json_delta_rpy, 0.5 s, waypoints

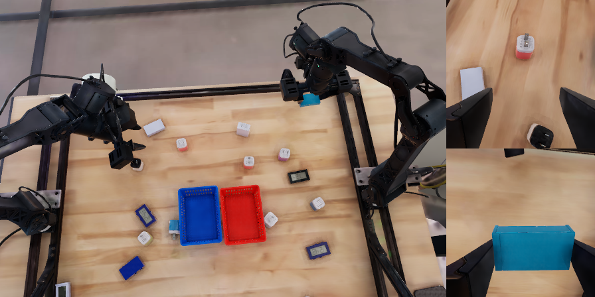R 283 -308 90, -2 -1 -100, 8 -100 1, 58. L 184 178 128, 7 -58 -81, -97 -22 8, 55. Camera -152 -25 942, 33 -2 -94, -8 -100 0

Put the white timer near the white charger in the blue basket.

{"right": {"position": {"x": -116.7, "y": 92.3, "z": 10.4}, "rotation": {"roll": -0.1, "pitch": -0.3, "yaw": 34.0}, "grip": 0.21}, "left": {"position": {"x": 50.8, "y": -12.3, "z": -35.3}, "rotation": {"roll": 20.7, "pitch": 4.1, "yaw": 5.0}}}
